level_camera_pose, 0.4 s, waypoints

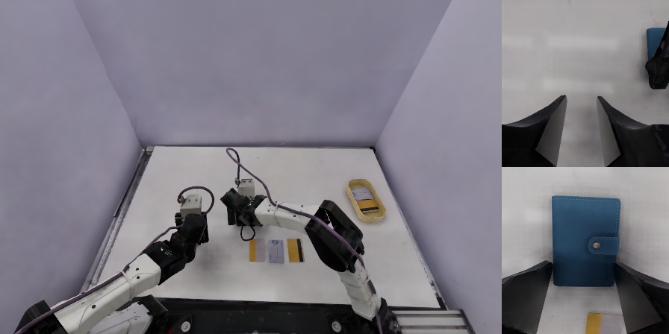R -27 827 476, -5 77 63, 100 -1 8, 75. L -191 743 391, -7 52 85, 100 2 7, 41. Camera 857, -1 75 66, 100 1 0
R493707369495577563600499508075 L452686348493552585600502507041

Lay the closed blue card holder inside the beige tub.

R499689372489572569599507509060 L452686348493552585600502507042
